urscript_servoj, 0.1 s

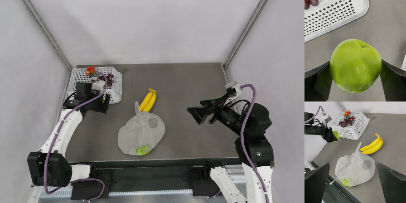R joints 4 42 71 -39 -35 19, 204 -187 409, 77 63 -14, 52 -74 -43, 87. L joints -5 79 64 -35 7 13, 350 263 165, 61 -17 -78, -33 -94 -5, 76. Camera -90 -1 969, 49 -2 -87, -3 -100 1
servoj([0.0640, 0.7291, 1.2474, -0.6788, -0.6149, 0.3334]) # right
rq_move(0) # right
servoj([-0.0937, 1.3863, 1.1169, -0.6175, 0.1146, 0.2307]) # left
rq_move(31) # left

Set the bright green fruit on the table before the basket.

servoj([0.0456, 1.3146, 0.9530, -0.4847, 0.0190, 0.0554]) # left
rq_move(148) # left
